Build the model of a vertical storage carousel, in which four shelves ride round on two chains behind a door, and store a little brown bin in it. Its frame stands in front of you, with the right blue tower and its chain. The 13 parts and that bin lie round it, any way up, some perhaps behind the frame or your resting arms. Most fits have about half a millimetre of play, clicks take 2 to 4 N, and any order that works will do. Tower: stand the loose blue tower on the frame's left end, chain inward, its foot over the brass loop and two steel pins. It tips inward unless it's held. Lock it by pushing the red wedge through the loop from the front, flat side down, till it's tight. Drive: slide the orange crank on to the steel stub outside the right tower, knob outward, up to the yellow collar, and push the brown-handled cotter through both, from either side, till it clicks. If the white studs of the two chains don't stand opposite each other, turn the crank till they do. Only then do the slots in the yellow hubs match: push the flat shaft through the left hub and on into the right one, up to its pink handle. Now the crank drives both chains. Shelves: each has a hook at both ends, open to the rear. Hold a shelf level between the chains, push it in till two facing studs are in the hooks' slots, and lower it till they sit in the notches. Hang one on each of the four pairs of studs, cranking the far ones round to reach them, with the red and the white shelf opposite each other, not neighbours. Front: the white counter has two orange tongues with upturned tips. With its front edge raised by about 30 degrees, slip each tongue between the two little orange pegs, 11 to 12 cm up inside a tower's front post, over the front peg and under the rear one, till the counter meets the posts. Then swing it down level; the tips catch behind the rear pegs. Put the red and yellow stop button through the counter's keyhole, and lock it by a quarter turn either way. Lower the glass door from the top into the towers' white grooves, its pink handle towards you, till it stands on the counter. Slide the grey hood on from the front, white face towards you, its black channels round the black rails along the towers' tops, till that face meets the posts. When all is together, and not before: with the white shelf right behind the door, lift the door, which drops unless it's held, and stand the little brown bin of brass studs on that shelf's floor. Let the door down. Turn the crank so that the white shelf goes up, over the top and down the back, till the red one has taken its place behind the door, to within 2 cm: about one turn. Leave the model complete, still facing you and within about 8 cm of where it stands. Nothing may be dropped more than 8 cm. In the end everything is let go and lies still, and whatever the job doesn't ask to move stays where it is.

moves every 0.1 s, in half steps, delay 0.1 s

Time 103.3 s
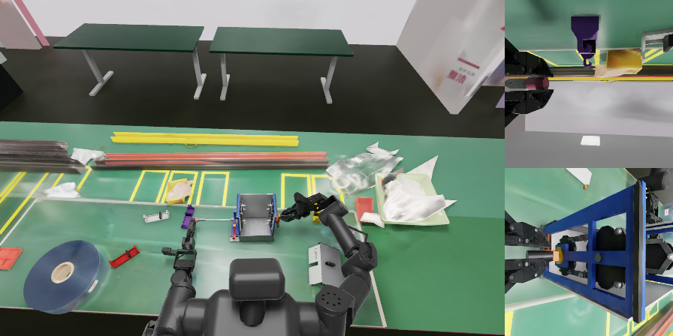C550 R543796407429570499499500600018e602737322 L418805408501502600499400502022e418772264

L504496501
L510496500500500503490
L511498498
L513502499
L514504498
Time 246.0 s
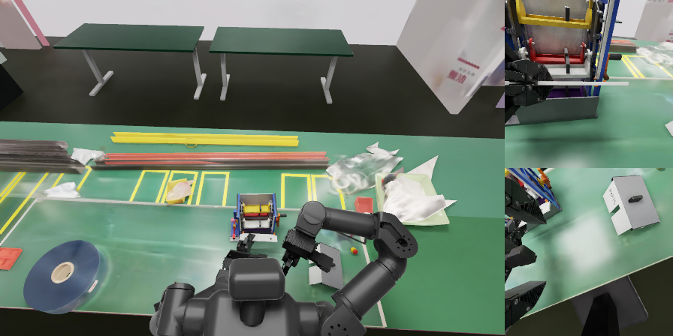C550 R534747326491600505453500412088e609677321 L503794380530556577500581441005e421774283

L490502500502490501495
L490504500502492501495
L496504499
L498504499
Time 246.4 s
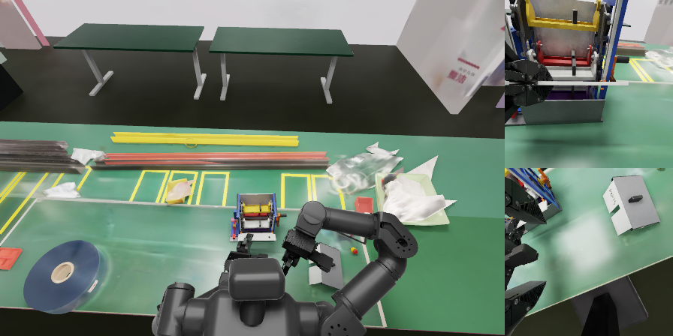C550 R534747326491600505453500412088e609677321 L501794380526555579502582442005e423775282

hold
hold
L499504502
L499506504
L498508506
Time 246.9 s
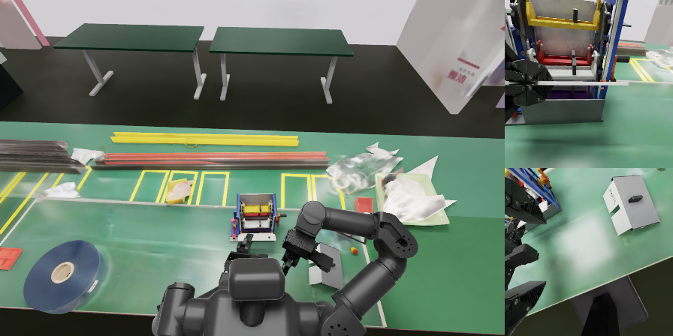C550 R534747326491600505453500412088e609677321 L501794380526555579502582442005e423775282

L499506509500500503495
L498506510
L501504513
L500502510
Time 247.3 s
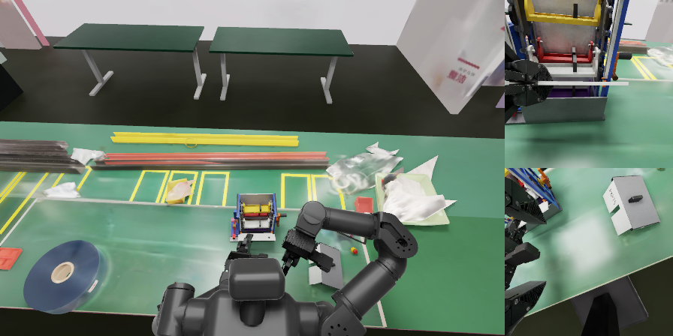C550 R534747326491600505453500412088e609677321 L501797381525556579501581442005e423775282

L499502512
L501504513
L499504512
L499504512
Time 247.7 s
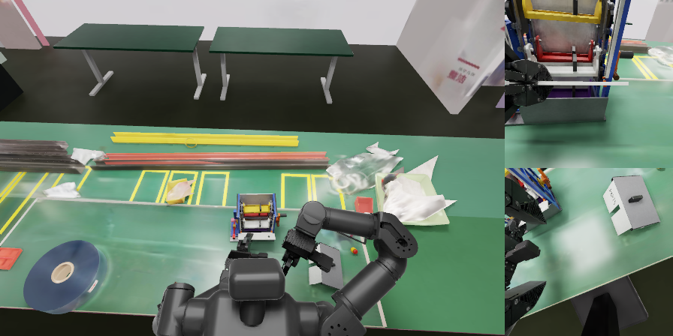C550 R534747326491600505453500412088e609677321 L501798383525556579501582442005e423775283

L499506512
L500506510
L500506510
L499506512
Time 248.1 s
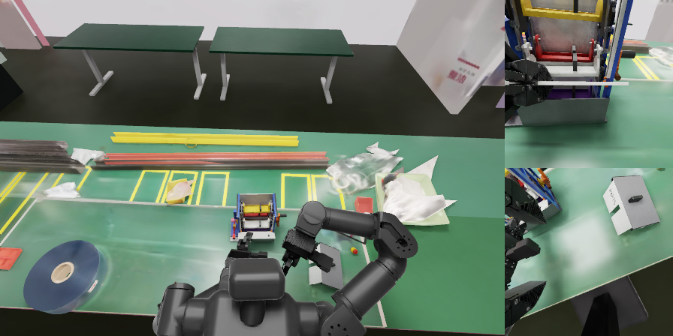C550 R534747326491600505453500412088e609677321 L501799385525555579501582442005e424775284

L498504510
L498506510
L498506510
L498506510
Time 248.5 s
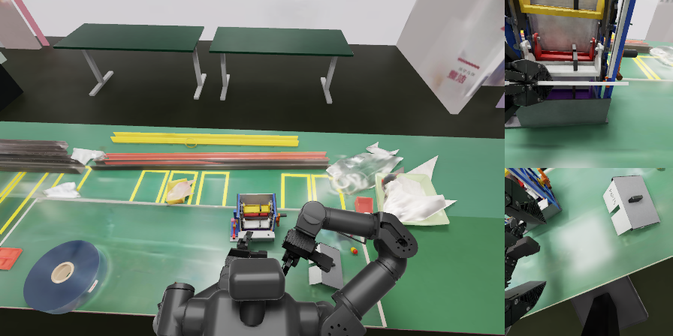C550 R534747326491600505453500412088e609677321 L501800386525556579501582442005e424775284

L500500500
L500500500
hold
hold
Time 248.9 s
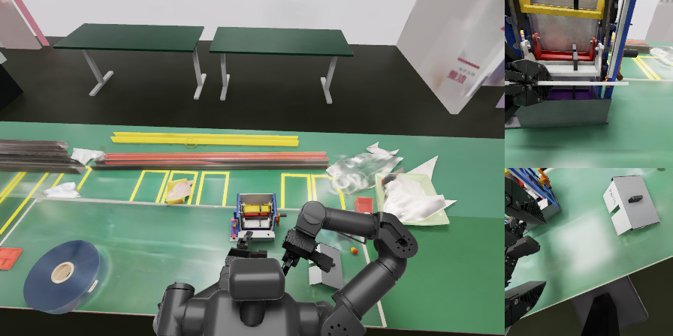C550 R534747326491600505453500412088e609677321 L501800386525555579501582443005e424775284

L502500501510500500495
L502500501519500501495
L500502500523500502495
L500504500523500502495
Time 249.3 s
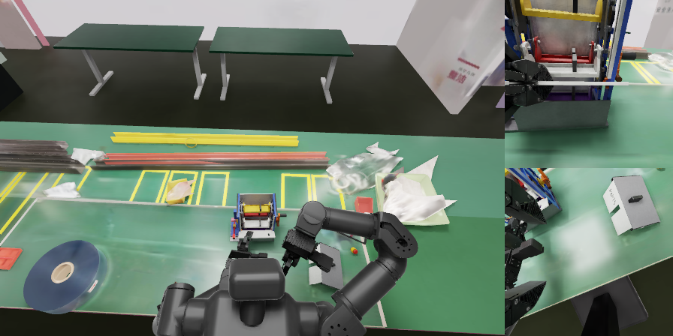C550 R534747326491600505453500412088e609677321 L501800387525548584501587450005e423775282

L500506500522500501495
L497506500522500501495
L497506500522500501495
L499506502523500502495
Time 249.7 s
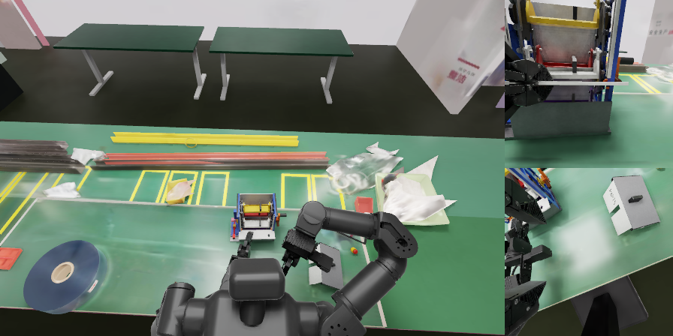C550 R534747326491600505453500412088e609677321 L501800387525531592502595467005e423775277

L499506502523500502495
L499508502522500501495
L499506502522500501495
L499506502522500501495
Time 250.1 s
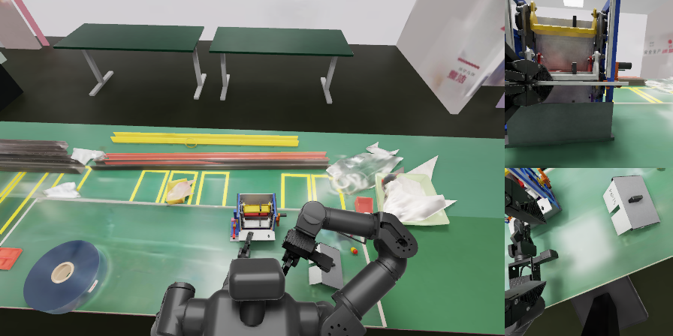C550 R534747326491600505453500412088e609677321 L501801387525515596501599484005e424776275

L498506503522500501495
L498506503522500501495
L498504503512500501495
hold
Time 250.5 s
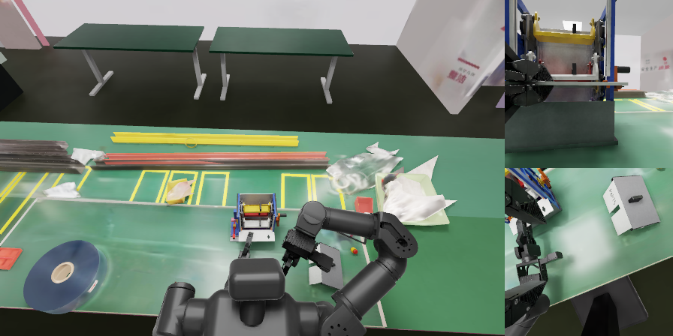C550 R534747326491600505453501412088e609677321 L501802387525502597501600498005e426776274

hold
hold
R492506504506486509464 L499500502500498500514
R485512511512474518464 L499500502500498500514
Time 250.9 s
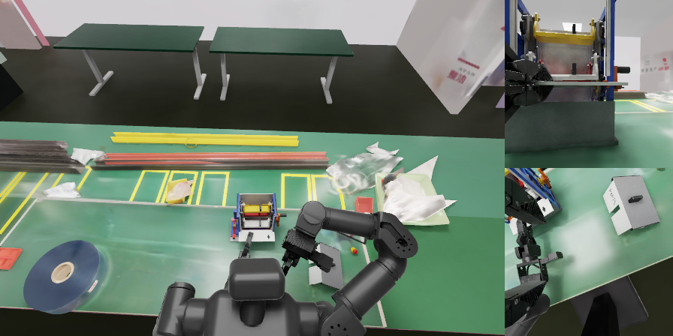C550 R534748327489599507457502410083e610680320 L501802387525502597501600498006e426776274

R481518513513476524470 L499500502500500500512
R481520516512482528487 L499500502500500500505
R489522519509494533500 L491500474
R494524523507506535500 L486500446
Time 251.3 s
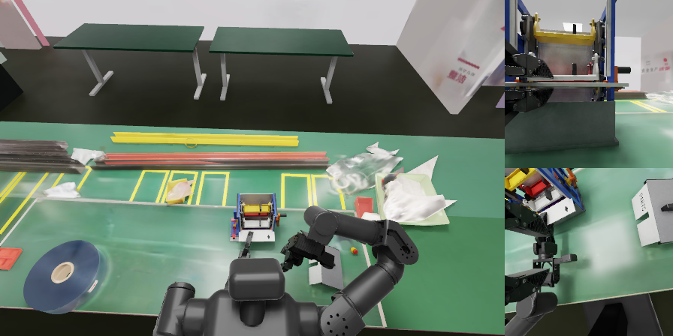C550 R531751331472595514468505405053e615692318 L501801386524502597501600498018e426776273

R510528524501520530500 L485502431
R521530522495526528500 L486502429
R538536526489532522500e550526391 L492500455
R549542525486532517500e544492389 L500502483
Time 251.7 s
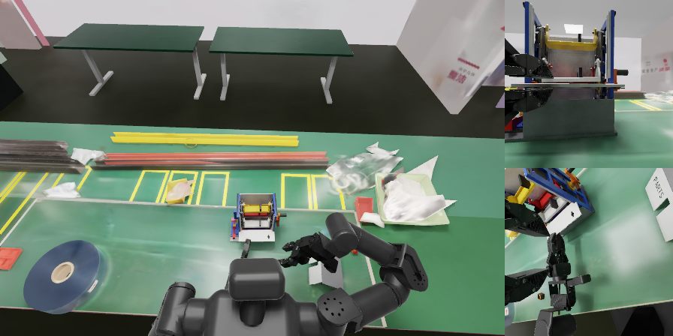C550 R534757339454586521452496412053e626708302 L498802374524502597501600497018e422774266

R537528514490520508500
R539530508489516502500
R545534517487520505500
R555538522485522504500
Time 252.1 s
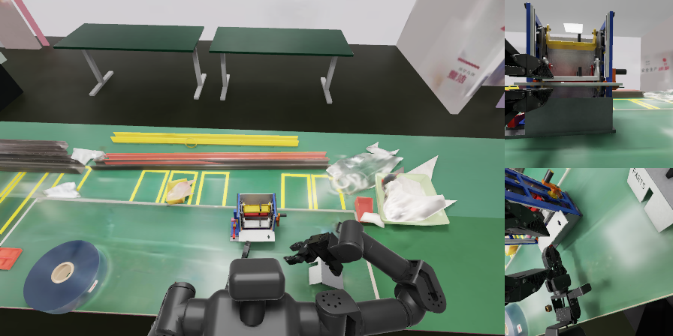C550 R541762342453586521442488419053e630706290 L498801374524502597501600497018e421774265

R557542516484520501500
R559542517486518500500
R559544517486518500500
R536528511490512500500
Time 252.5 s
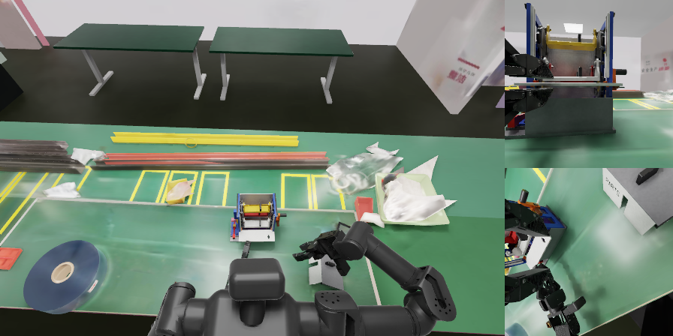C550 R553770347455587519432481429053e632702283 L498801374524502597501600498018e421774265

R537530506490512500500
R549536510490514500500
R561542514490516498500
R539528508491510499500
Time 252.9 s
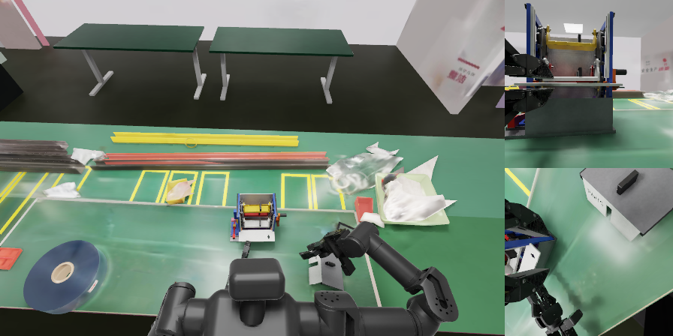C550 R564777350458589518425477439053e632701281 L498801374524502597501600498018e421774265

R539528508493510500500
R549534510491512499500
R561540511490516498500
R539528508494510498500
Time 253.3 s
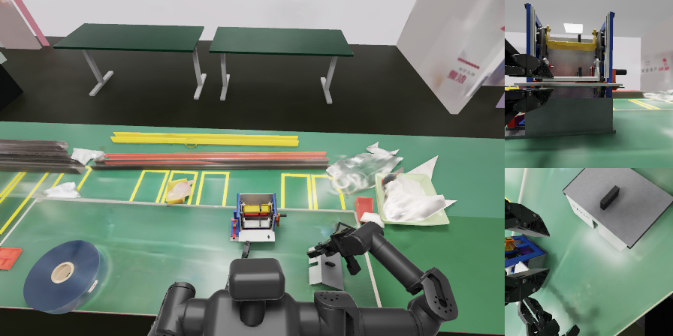C550 R574783352461590517419475447053e632701280 L498801374524502597501600498018e421774265

R539528508496510499500
R550532508496512499500
R565538509495516497500
R541526504497510498500
